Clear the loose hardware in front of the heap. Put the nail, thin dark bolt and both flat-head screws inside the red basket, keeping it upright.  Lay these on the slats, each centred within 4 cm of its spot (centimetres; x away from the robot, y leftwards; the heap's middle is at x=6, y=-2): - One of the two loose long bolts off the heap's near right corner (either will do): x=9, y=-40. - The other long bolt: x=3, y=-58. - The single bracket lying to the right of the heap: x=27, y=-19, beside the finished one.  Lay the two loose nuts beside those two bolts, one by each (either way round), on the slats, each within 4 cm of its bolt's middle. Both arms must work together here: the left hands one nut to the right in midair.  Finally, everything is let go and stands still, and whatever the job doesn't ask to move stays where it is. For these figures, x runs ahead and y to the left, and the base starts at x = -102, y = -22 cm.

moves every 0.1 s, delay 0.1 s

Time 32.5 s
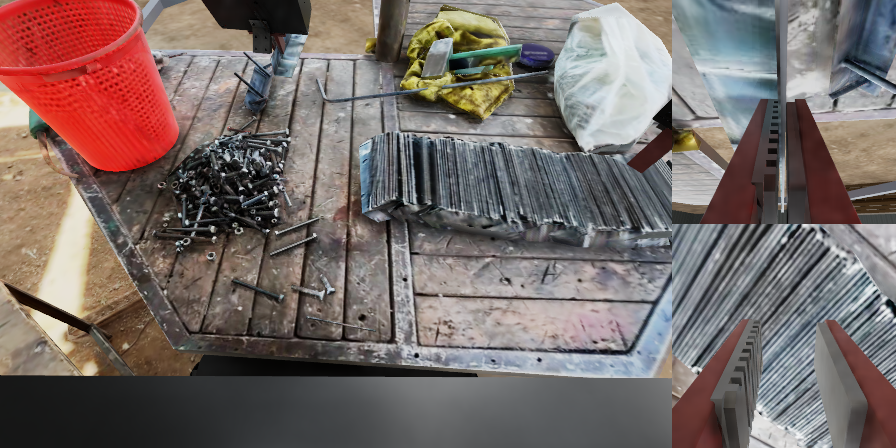C556 R596571320499600501418500443020e617478254 L475577395510584553401501516003e428507297 E500557

hold
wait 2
L499521501499500501498e498508506
L499560501497500502498e496527518
L500568498496500502498e496532519
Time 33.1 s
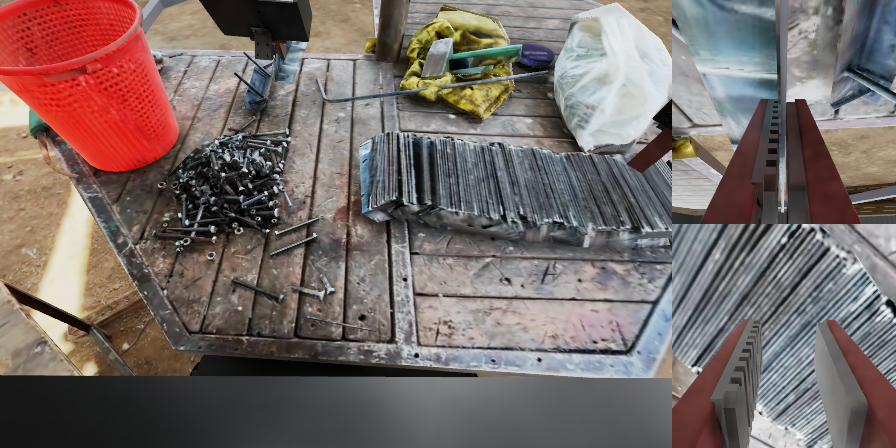C556 R596571320499600501418500443020e617478254 L475588396509585552401500516003e427511299 E500557

L500535498497501501498e499517510
L501507500
hold
hold
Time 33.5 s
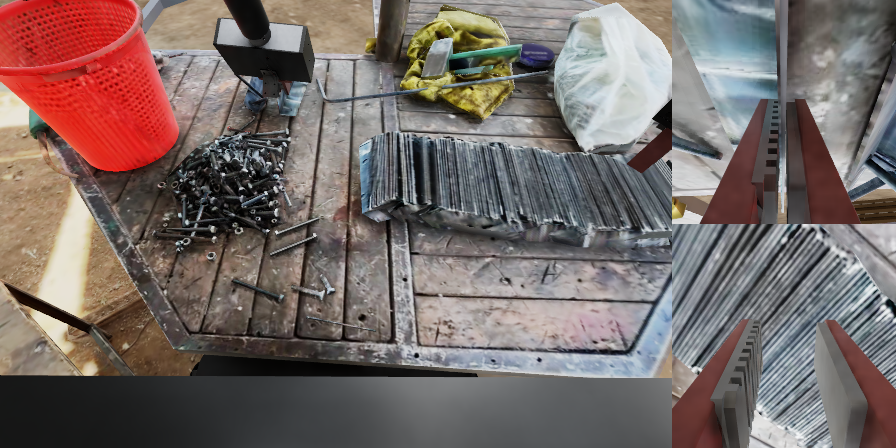C556 R596571320499600501418500443020e617478254 L475597395508587549401500517003e427517303 E500557

hold
L500501500
L500503500
L500503500500500500518
L500501500500500500518
L499500500500500500511
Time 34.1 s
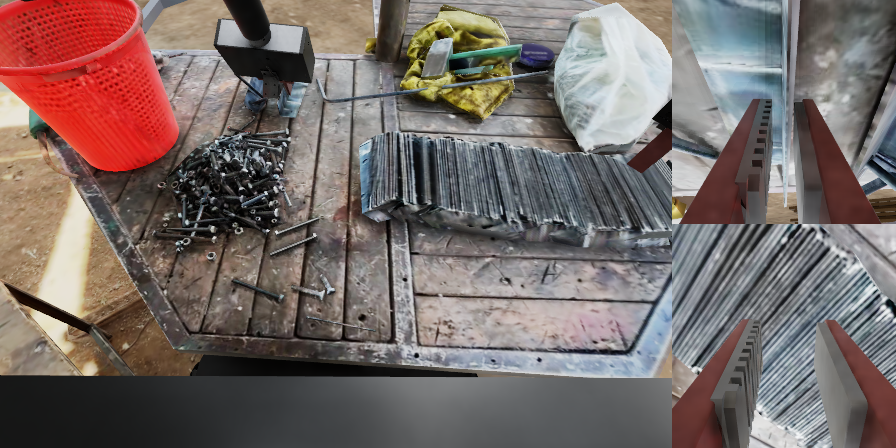C556 R596571320499600501418500443020e617478254 L475598395509587549401500517019e427517303 E500557

hold
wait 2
L500497500
L500493500
L500489500
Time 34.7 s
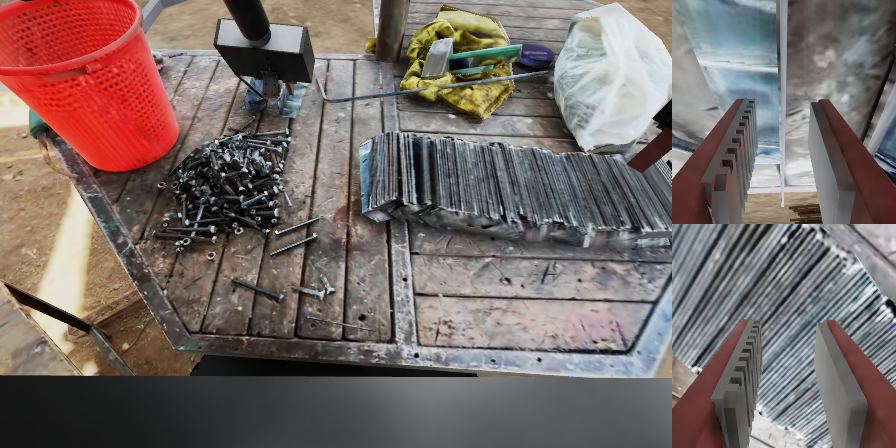C556 R596571320499600501418500443020e617478254 L475597395508587549401500517020e427517303 E500557

L500486500
L500486500
L500488500
L500494500
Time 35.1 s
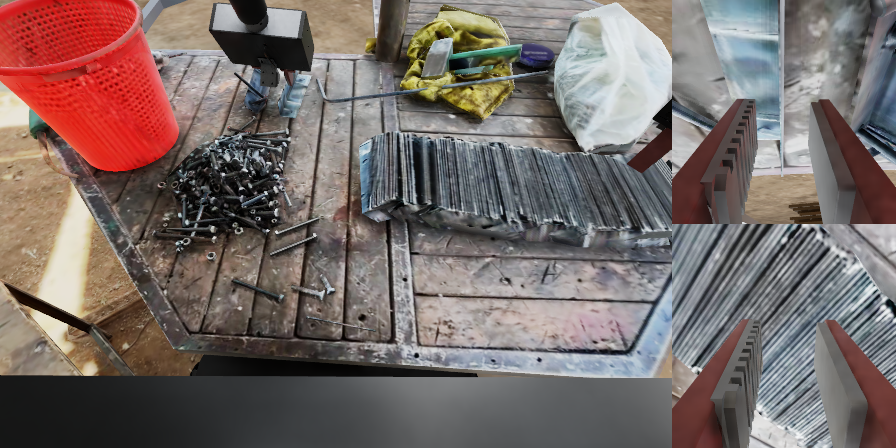C556 R596571320499600501418500443020e617478254 L475592395508587549401500517020e427515303 E500557

hold
hold
hold
L500498495499502501500e499496498
L501492481496507503500e495487494
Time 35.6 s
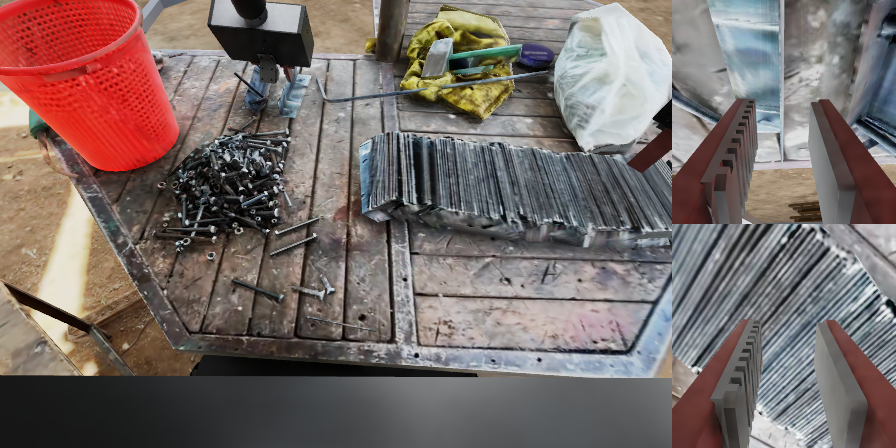C556 R596571320499600501418500443020e617478254 L475590395508587549402499518020e426513301 E500557

L501485463493514505500e489476488
L501478449491520506500e484468482
L502475438491524507500e483466478
L501473435491525507500e482467476
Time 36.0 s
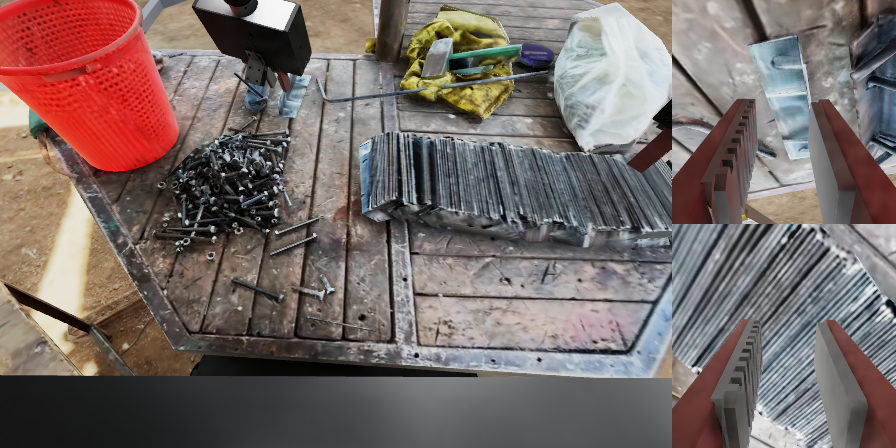C556 R596571320499600501418500443020e617478254 L476583373512593534412494547020e421503295 E500557

L500476437492524506500e484471476
L499480450494520504500e487477479
L499488468496512503500e492487487
L500494489499504501500e496495495
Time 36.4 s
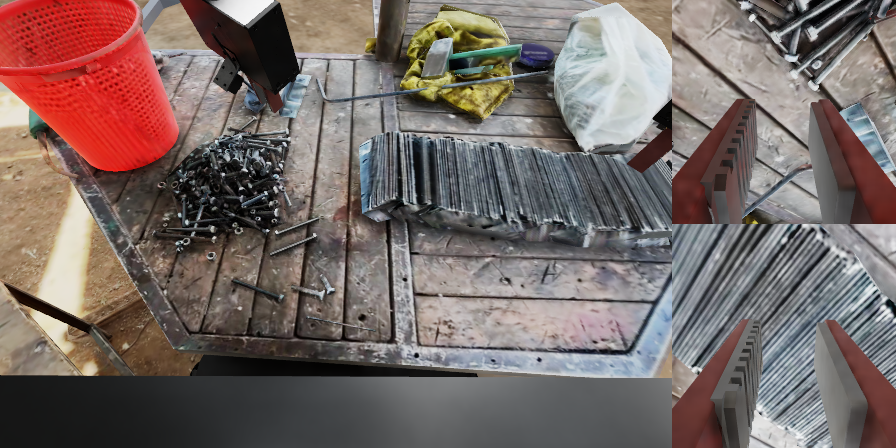C556 R596571320499600501418500443020e617478254 L476574351513597521429494571020e416493288 E500557

L500499499
hold
hold
hold
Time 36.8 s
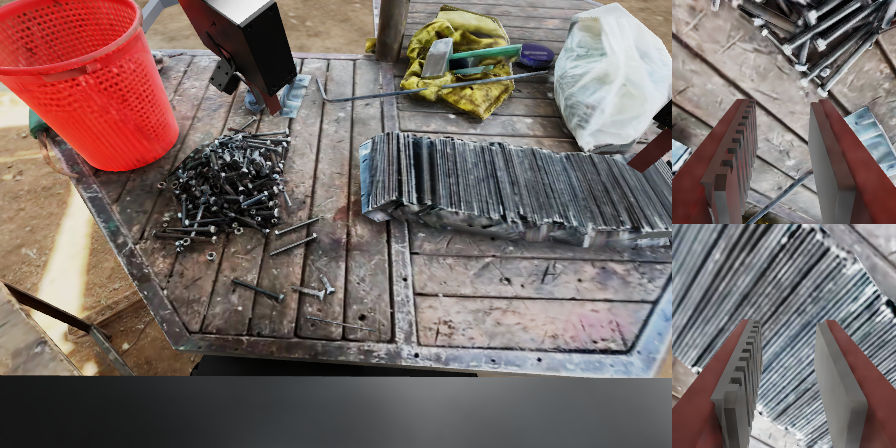C556 R596571320499600501418500443020e617478254 L476574351513597521430494571020e415493287 E500557

L502505491499503501500e499500500
L507519468496514504500e497501501
L510534441494528508500e496503503
L509541421493538510500e494504504
L504540408493545510500e493505506
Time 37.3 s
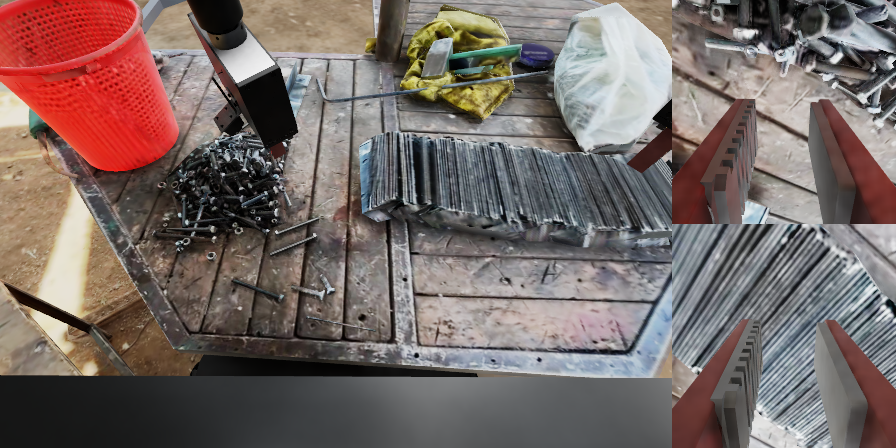C556 R596571320499600501418500443020e617478254 L479587327508599509463495593020e413493288 E500557

L496533409494547508500e492506506
L491524420496544506500e492505505
L489516438498536504500e494504504
L492509464499522501500e496503503
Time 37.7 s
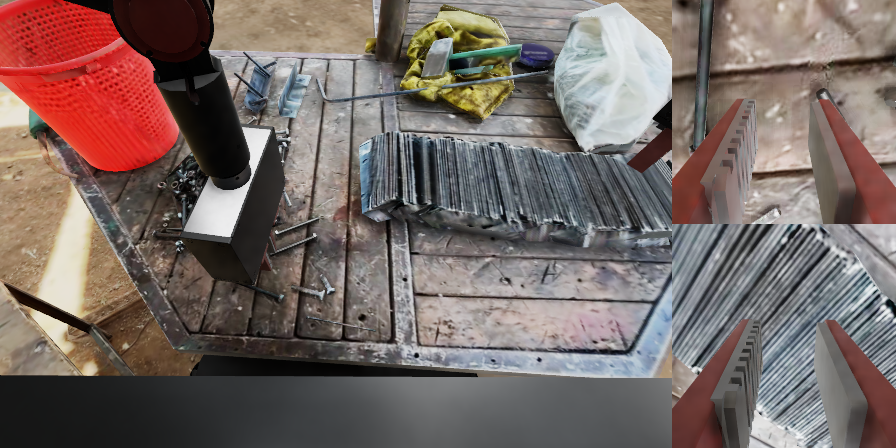C556 R596571320499600501418500443020e617478254 L476598293500600500527500596020e411495290 E500557

L497503487500508500500e498501501
L500501498
hold
hold
